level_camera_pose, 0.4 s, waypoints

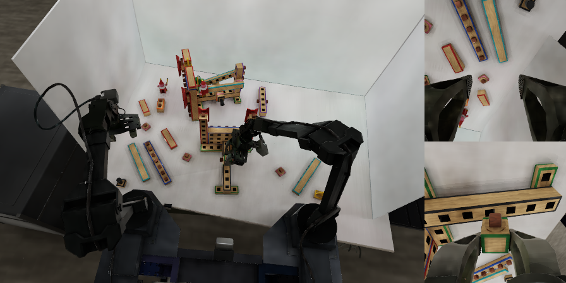R 65 904 438, -40 90 -16, -1 -18 -98, 31. L -296 740 443, -5 98 17, -97 -1 -23, 54. Camera 996, 1 87 50, 100 -1 0
R516726360460590484499482402031 L426685361495598517403499477054

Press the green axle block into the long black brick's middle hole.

R515728359460590484500482402000 L426686361496599516403499477054
